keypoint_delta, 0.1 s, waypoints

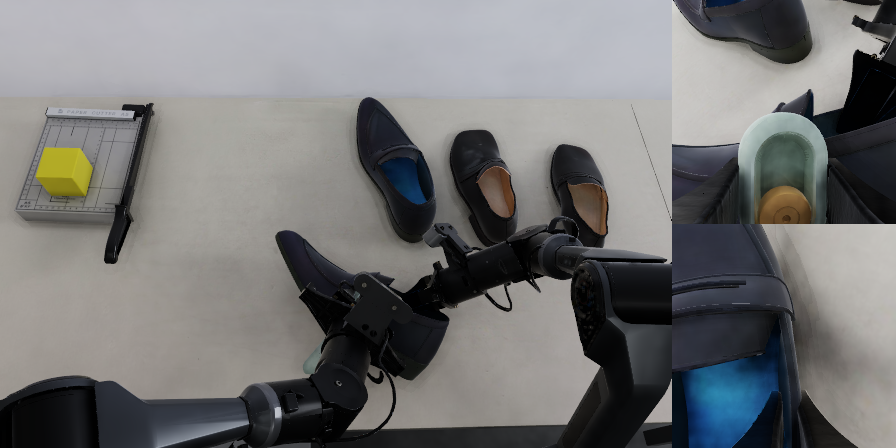R 138 812 289, -79 60 -14, 50 76 42, 6. L 65 723 254, 24 67 71, 78 31 -55, 42. Camera 859, 3 88 47, 100 -4 0

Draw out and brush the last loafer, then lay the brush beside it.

R501499500502505502496496497 L460500529455503509519531461
